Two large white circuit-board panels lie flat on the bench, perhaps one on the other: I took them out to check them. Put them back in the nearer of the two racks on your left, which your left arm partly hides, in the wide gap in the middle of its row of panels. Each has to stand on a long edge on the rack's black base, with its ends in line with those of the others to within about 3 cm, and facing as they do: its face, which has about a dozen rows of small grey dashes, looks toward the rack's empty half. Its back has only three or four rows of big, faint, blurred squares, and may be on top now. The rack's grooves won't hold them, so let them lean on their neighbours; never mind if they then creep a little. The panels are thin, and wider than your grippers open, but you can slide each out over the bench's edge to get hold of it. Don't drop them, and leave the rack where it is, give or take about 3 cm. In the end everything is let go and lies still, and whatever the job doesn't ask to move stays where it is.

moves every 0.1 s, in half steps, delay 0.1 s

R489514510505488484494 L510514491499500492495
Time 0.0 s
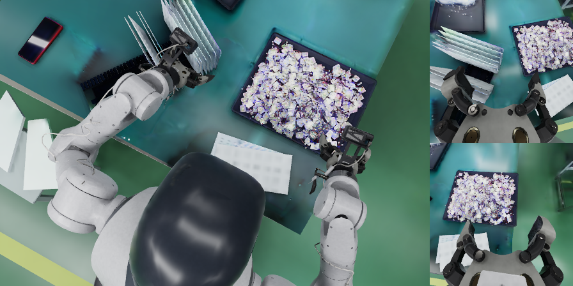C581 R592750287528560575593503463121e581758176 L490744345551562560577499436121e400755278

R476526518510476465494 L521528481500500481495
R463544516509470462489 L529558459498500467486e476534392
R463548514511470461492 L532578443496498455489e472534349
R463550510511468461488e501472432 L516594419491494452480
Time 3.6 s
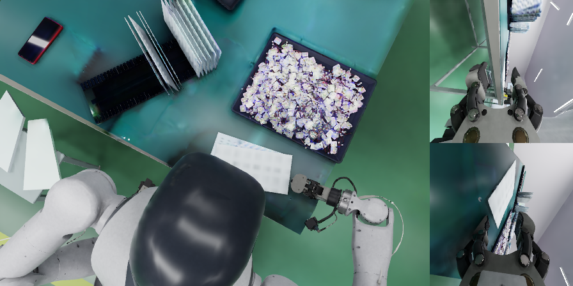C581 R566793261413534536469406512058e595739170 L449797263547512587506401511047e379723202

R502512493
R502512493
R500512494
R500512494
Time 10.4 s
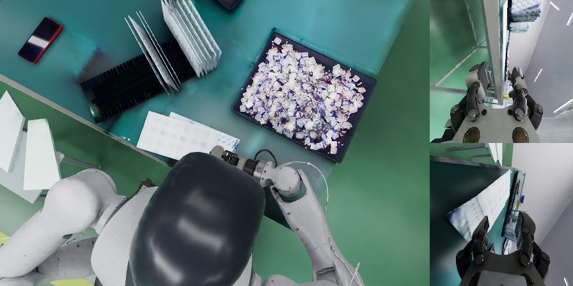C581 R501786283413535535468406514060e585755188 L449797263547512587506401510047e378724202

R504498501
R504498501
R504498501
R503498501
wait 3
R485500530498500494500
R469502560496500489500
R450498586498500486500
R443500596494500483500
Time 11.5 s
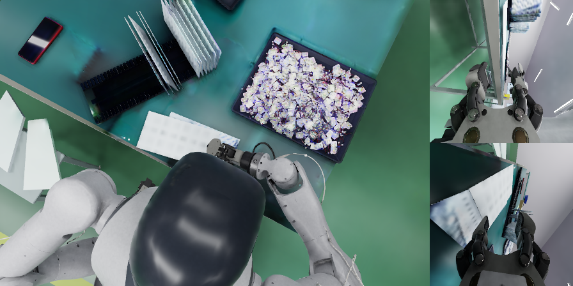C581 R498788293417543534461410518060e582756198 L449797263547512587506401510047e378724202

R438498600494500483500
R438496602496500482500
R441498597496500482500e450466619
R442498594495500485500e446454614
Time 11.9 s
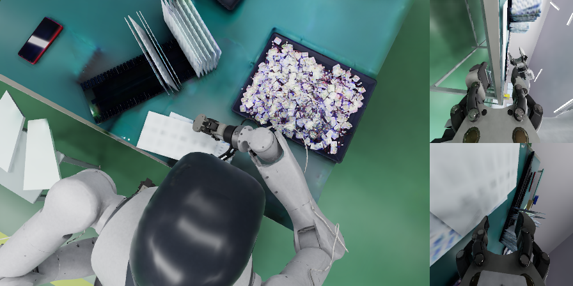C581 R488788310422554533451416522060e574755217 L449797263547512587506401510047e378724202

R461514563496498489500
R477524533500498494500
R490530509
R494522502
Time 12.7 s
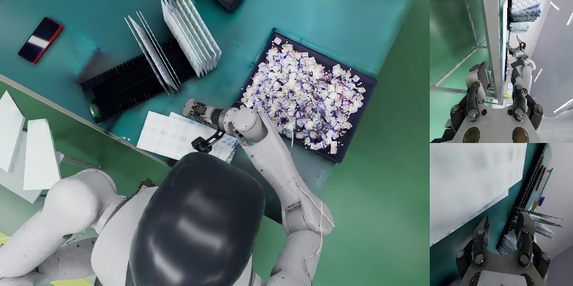C581 R482794321426559532445419523060e566750231 L449797263547512587506401510047e378724202

R497508499e503494503
R501508497
R502508499
R502508499
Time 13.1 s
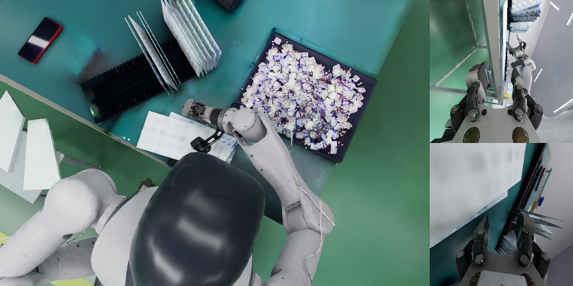C581 R481794321426559531446419523059e566750231 L449797263547512587506401510047e378724202

R502508499
R502506499
R502506499
R502506499
R502506499
R502506499
R502506499
R501500497
R501494497
R498494492
R495494491
R491494484
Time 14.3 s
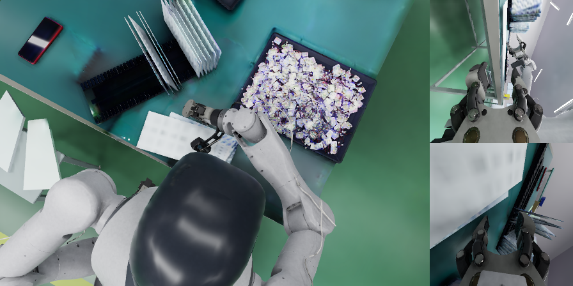C581 R481794320427560531445420523060e567750231 L449797263547512587506401510047e378724202

R487494479
R483496472
R479496469
R480496464
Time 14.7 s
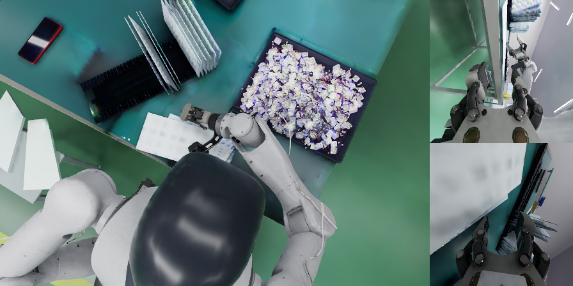C581 R479793316427560532445420523060e568751228 L449797263547512587506401510047e378724202

R481498466
R484498469
R485500473
R491500484
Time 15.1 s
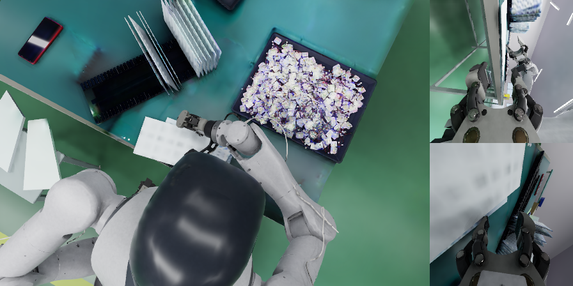C581 R477793311426560532445420523059e568753226 L449797263547512587506401510047e378724202

R493498492
R496498495
R497498497
R497500497
R497498497
R497498497
hold
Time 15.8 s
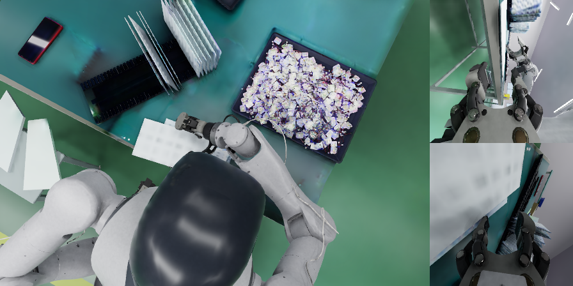C581 R476793310426560532445420523059e568754225 L449797263547512587506401510047e378724202

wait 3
R500498500
R498498494
R496498487
R493498483
R492498482
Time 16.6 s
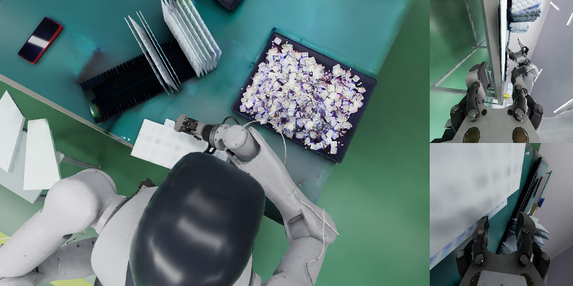C581 R475793307426560531445420523060e569754223 L449797263547512587506401510047e378724202

R494498483
R495498485
R498498492
hold
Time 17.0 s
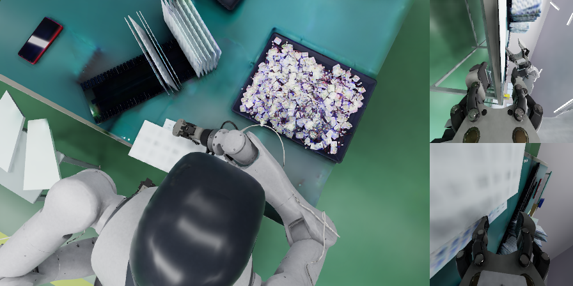C581 R474793304426560531445420523060e569755222 L449797263547512587506401510047e378724202

hold
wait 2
R495500497
R489500493
R486500488
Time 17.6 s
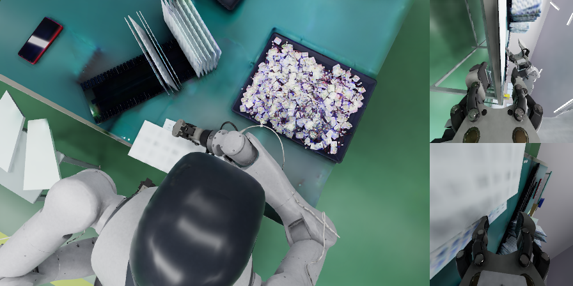C581 R473793304426560532445420523060e569756221 L449797263547512587506401510047e378724202

R482498485
R483498487
R484498488
R491488499
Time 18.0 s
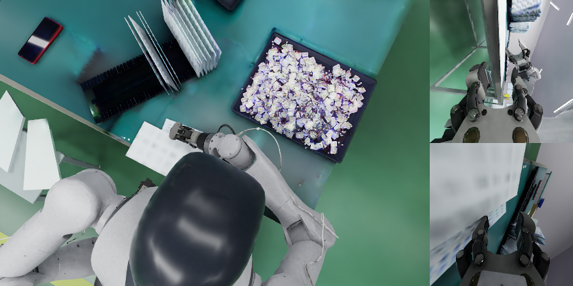C581 R471793302426560532445420523060e569756221 L449797263547512587506401510047e378724202

R497476505
R504464513e511480520
R506458517e514476523
R504476513
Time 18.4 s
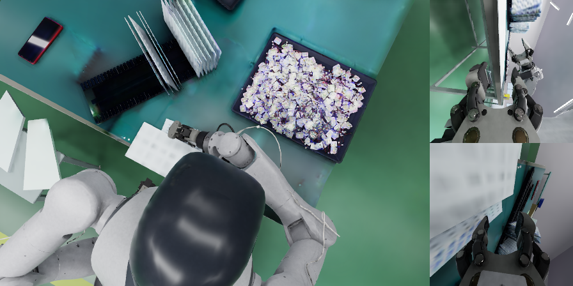C581 R471789302426560531445420524060e569755222 L449797263547512587506401510047e378724202

R502492506
hold
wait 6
R520498498 L511502513507500496500
R541498495 L521502527517502493500
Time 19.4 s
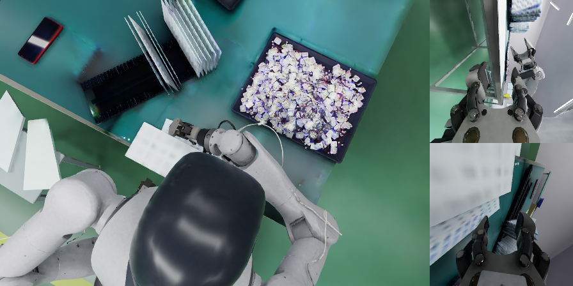C581 R472787303426559531445420523060e572753222 L450797263548510587505401509047e379726203

R573500493 L527502538517502493500
R594498491 L526504540513500494500e503548530
R611500492 L522502537507500496500e495538537
R615500490 L521502531
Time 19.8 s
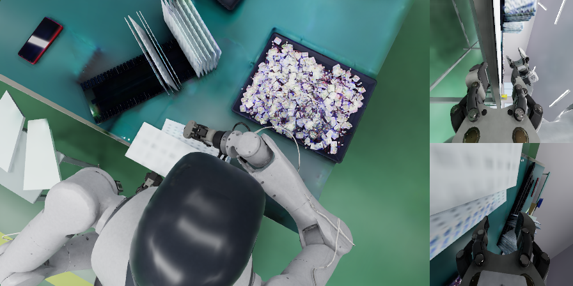C581 R486786301425559531445419523060e579750217 L454797270548501588501400500047e381732205

R615500490 L514498523
R615500490e555458455 L512496517
R606500491e548460459 L507498508500500500460e490508522
R600504491 L503500503500500500460e489508525
